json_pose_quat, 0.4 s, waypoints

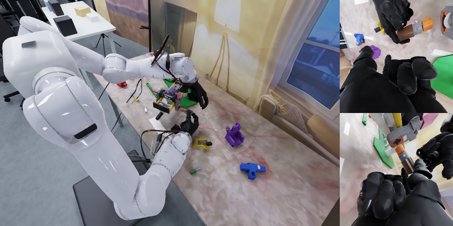R 472 -147 116, 56 59 58, -59 -20 78, 22, tips -13 -134 178, -12 -169 181, -18 -134 104, -4 -136 98, 14 -135 95. L 520 -175 160, -19 -90 -38, 58 21 -79, 39, tips 3 129 197, 6 178 186, 1 131 108, 14 131 99, 30 132 94. Camera 39 -550 773, 39 54 -75, 81 -59 0
{"right": {"position": [0.472, -0.147, 0.116], "rotation": [0.448, 0.107, 0.445, 0.768], "gripper": 0.022, "thumb": [-0.013, -0.134, 0.178], "index": [-0.012, -0.169, 0.181], "middle": [-0.018, -0.134, 0.104], "ring": [-0.004, -0.136, 0.098], "little": [0.014, -0.135, 0.095]}, "left": {"position": [0.520, -0.175, 0.160], "rotation": [0.093, 0.306, 0.773, -0.548], "gripper": 0.039, "thumb": [0.003, 0.129, 0.197], "index": [0.006, 0.178, 0.186], "middle": [0.001, 0.131, 0.108], "ring": [0.014, 0.131, 0.099], "little": [0.030, 0.132, 0.094]}}

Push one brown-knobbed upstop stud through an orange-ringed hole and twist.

{"right": {"position": [0.475, -0.137, 0.113], "rotation": [0.440, 0.126, 0.423, 0.782], "gripper": 0.008}, "left": {"rotation": [0.097, 0.308, 0.770, -0.550], "gripper": 0.041, "thumb": [0.004, 0.129, 0.197], "index": [0.007, 0.178, 0.185]}}
